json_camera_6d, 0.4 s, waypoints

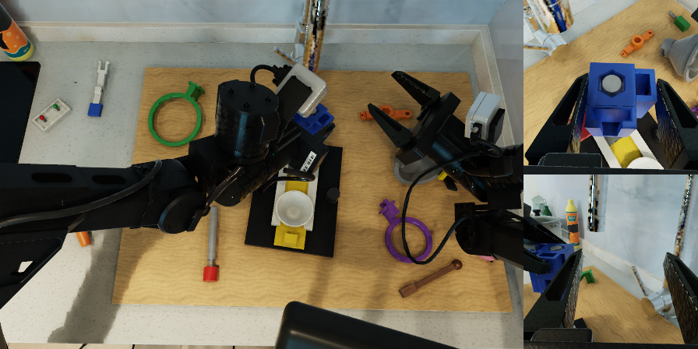R 170 -106 560, -77 -64 -5, 59 -74 31, 60. L 69 -76 567, 59 -46 66, 74 62 -24, 46. Camera 706, 0 -36 -93
{"right": {"position": [0.170, -0.106, 0.560], "rotation": [0.234, -0.209, -0.950, 0.593, -0.743, 0.309], "gripper": 0.060}, "left": {"position": [0.069, -0.076, 0.567], "rotation": [0.308, -0.634, -0.710, 0.744, 0.625, -0.236], "gripper": 0.046}}

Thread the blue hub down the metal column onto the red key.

{"right": {"position": [0.170, -0.106, 0.560], "rotation": [0.234, -0.209, -0.949, 0.593, -0.743, 0.310], "gripper": 0.060}, "left": {"position": [0.070, -0.072, 0.580], "rotation": [0.310, -0.635, -0.708, 0.745, 0.625, -0.234], "gripper": 0.032}}
